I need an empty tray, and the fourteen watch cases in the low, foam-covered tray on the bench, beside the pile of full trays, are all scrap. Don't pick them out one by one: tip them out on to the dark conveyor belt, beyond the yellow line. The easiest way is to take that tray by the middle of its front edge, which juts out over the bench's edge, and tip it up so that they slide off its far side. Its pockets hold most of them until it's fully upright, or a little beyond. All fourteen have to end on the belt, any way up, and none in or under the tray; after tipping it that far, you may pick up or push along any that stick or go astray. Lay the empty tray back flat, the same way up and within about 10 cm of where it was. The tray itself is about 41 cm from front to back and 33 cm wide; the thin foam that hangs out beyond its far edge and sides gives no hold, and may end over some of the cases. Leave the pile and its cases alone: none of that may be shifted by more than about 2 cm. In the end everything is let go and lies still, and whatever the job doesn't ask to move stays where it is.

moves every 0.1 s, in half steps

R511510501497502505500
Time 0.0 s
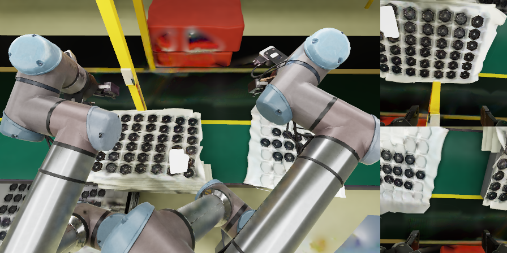C555 R565635376498588547400498500087 L430633375499588548400500499087

R521520500495502512500
R550552493492508530500
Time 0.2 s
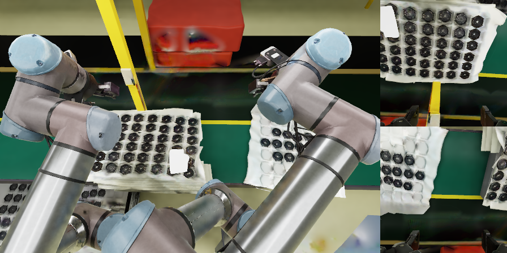C555 R565635376497588547400497500087 L430633375499588548400500499087

R576578487491512545500
R598608465493518559500
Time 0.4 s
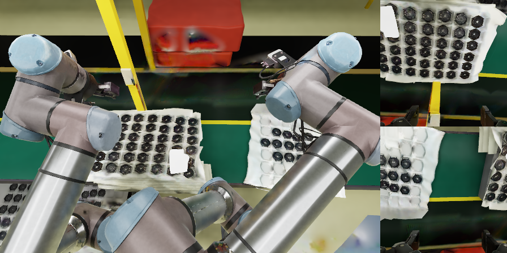C555 R568638376492589545400490502087 L430633375499588548400500499087

R615632445497522570500
R613644419504528572500
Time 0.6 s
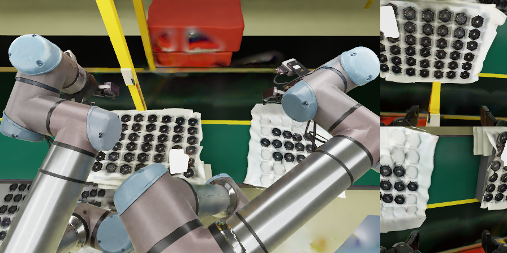C555 R574646374482588543403478506087 L430633375499588548400500499087

R608650397509534570500
R594650378518538565500
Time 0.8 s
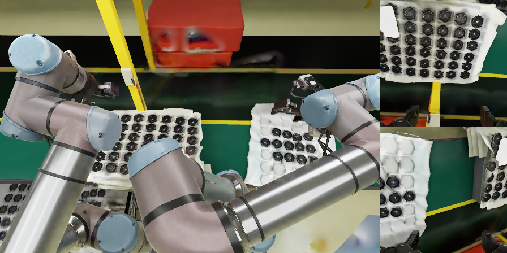C555 R583657367470583546409460513087 L430633375499588548400500499087

R582650366523542560500
R568650357527548554500
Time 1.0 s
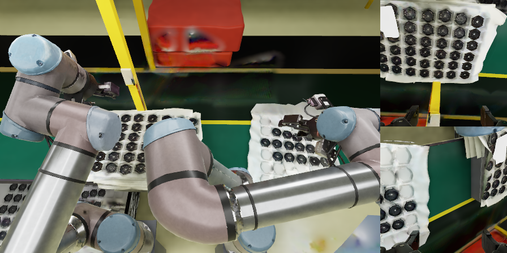C555 R588664361464579550415451517087 L430633375499588548400500499087

R561650353531550551500
R558648350532554549500
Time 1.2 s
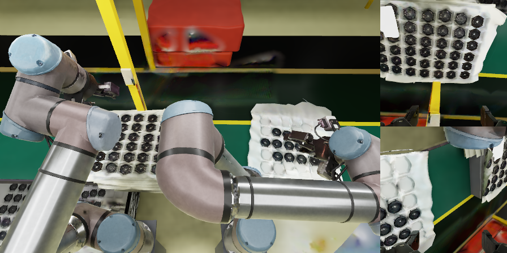C555 R592674352461572558423440522087 L430633375499588548400500499087

R559648345531554547500
R556646344533554546500
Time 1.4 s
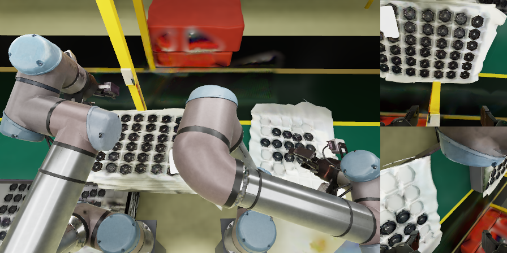C555 R596683343461564567432431527087 L430633375499588548400500499087

R555644342533554546500
R552650350536554549500
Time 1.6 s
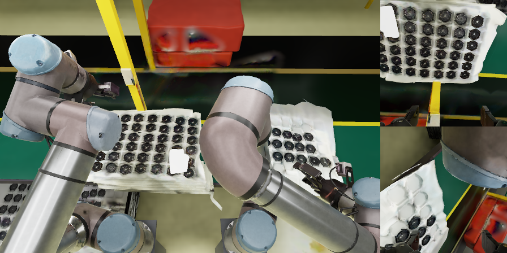C555 R601694331464553577446421529087 L430633375499588548400500499087

R548656357541556550500
R543660388543556551500
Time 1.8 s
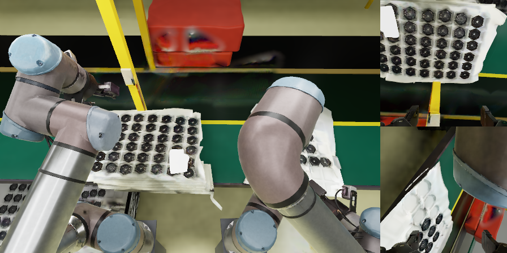C555 R604701324467546583455416529087 L430633375499588548400500499087

R541664416547556550500
R540660460549554550500
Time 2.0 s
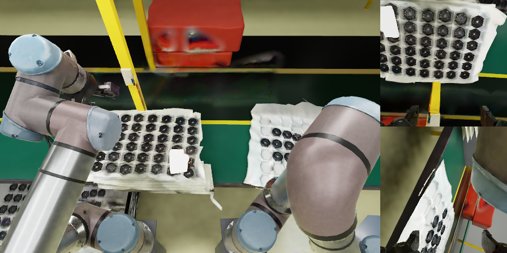C555 R607713316475532591471408524087 L430633375499588548400500499087

R540658494551552549500
R536638522547546544500
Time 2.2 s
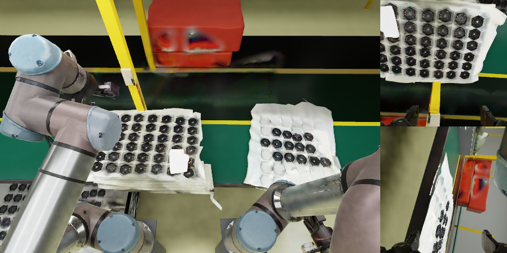C555 R609720314481523595480404519087 L430633375499588548400500499087

R532620540544540539500
R523590541532530530500
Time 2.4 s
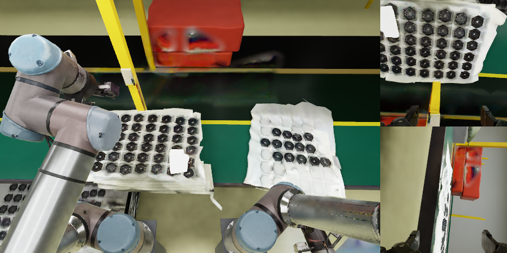C555 R611729316489511599490401510087 L430633375499588548400500499087

R518566536526524521500
R512542526515514514500
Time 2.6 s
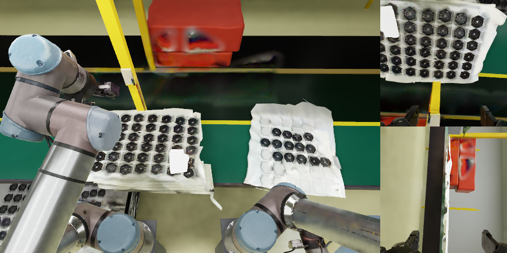C555 R613735319495503600497400503087 L430633375499588548400500499087

R507524515509510508500
R504512507506504505500
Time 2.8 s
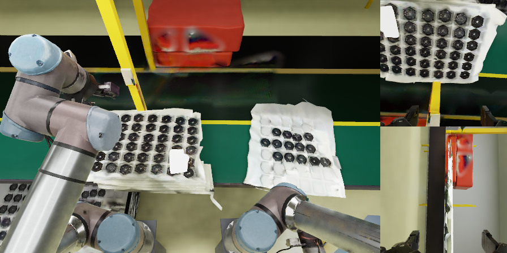C555 R613736320497501600499400501087 L430633375499588548400500499087

R501506504
hold
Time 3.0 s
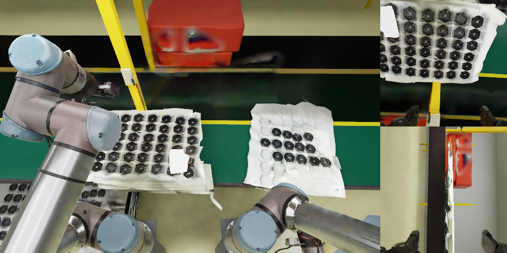C555 R613737321498500600500400500087 L430633375499588548400500499087

hold
hold
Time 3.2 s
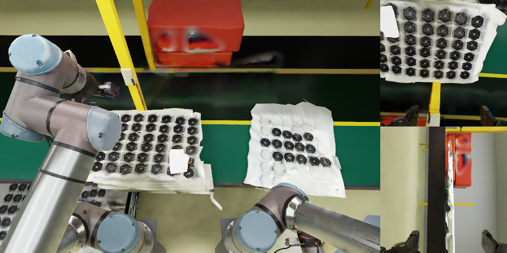C555 R613737321498500600500400500087 L430633375499588548400500499087

hold
hold
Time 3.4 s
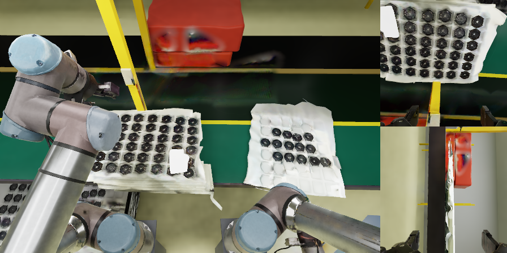C555 R613737321498500600500400500087 L430633375499588548400500499087

hold
hold
R499498511498500501487
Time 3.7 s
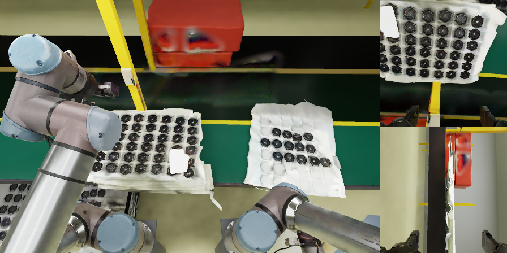C555 R613737321498500600500400500087 L430633375499588548400500499087

R500496521498502501487
R500496542500502500465
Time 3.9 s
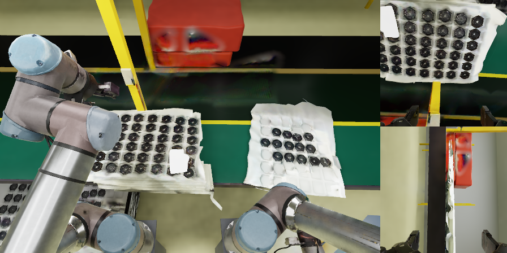C555 R614737322498500600500400500081 L430633375499588548400500499087

R500494561500502500465
R500496567500500500460
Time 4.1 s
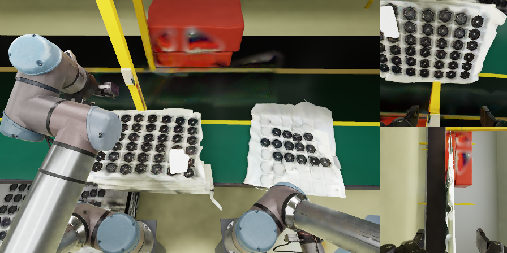C555 R614737324498500600500400500074 L430633375499588548400500499087

R498496568500500500460
R499498557500500500460
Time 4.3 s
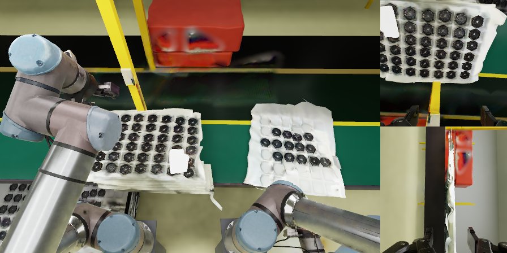C555 R614737329498500600500400500045 L430633375499588548400500499087

R499498544500500500460
R499498530500500500462
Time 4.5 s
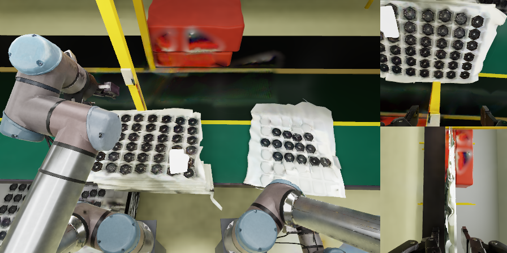C555 R614737332498500600500400500027 L430633375499588548400500499087

R499498517500500500465
R499498509500500500479
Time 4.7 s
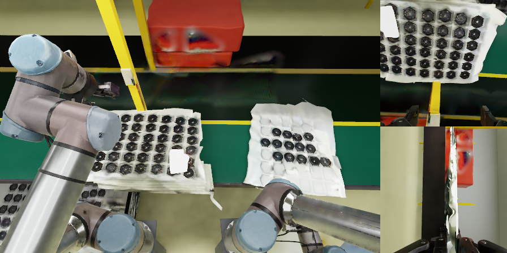C555 R614737333498500600500400500013 L430633375499588548400500499087

R499498504500500500487
R499500503500500500487
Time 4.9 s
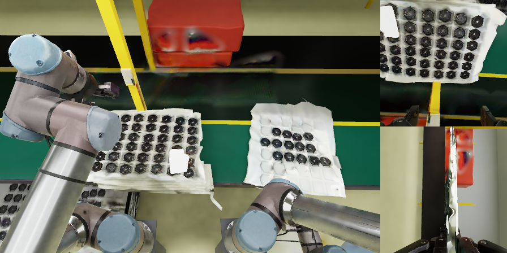C555 R614736333498500600500400500013 L430633375499588548400500499087

R499500503500500500487
R499490503498500501490
R501482502496500501490
R501456504490500501490
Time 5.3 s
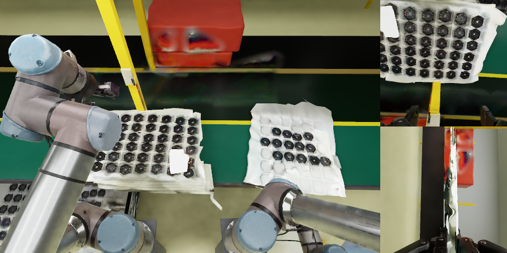C555 R613736334498500600500400500013 L430633375499588548400500499087

R502434508484500503490
R503406518478500505490
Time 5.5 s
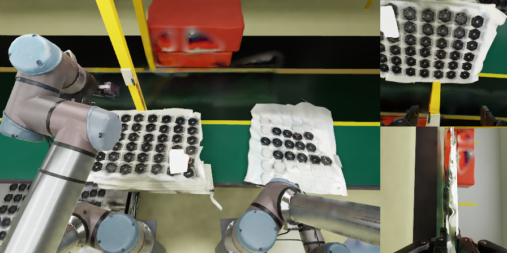C555 R614733334498503600500400503013 L430633375499588548400500499087

R504384526472498505490
R506366540468498506490
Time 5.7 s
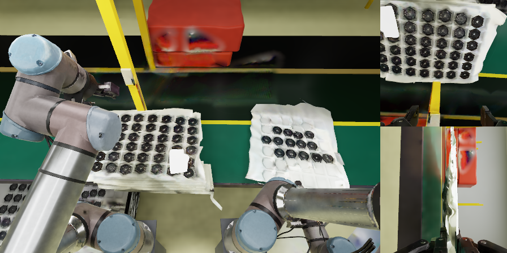C555 R614727335498508600501400508013 L430633375499588548400500499087

R506354553464496507490
R507342569460496506490
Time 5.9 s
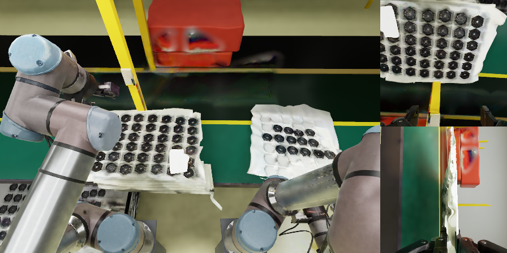C555 R615717338497517599503401517013 L430633375499588548400500499087

R509334583458496507490
R510334591456496505490
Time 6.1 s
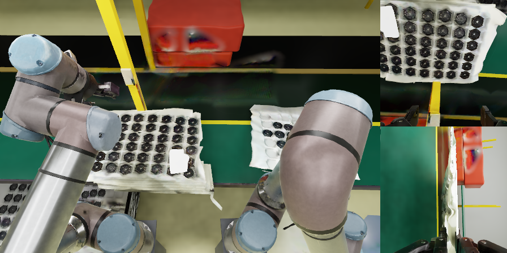C555 R616708342495526597504403526013 L430633375499588548400500499087

R510334598456496505490
R506344599458496505490
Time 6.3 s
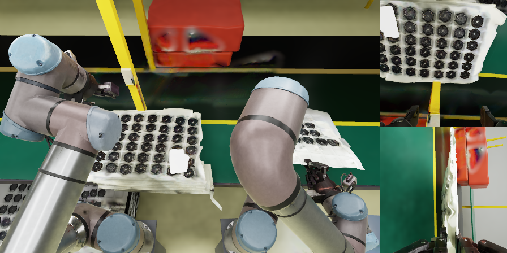C555 R616701346494533594505406533013 L430633375499588548400500499087

R505352597459496504490
R505360597459498502490
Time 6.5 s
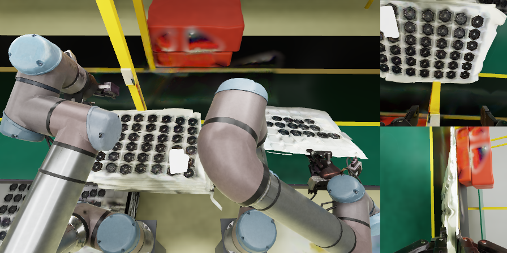C555 R617690354492543590506410544013 L430633375499588548400500499087

R505366597459498502490
R504368601459498502490
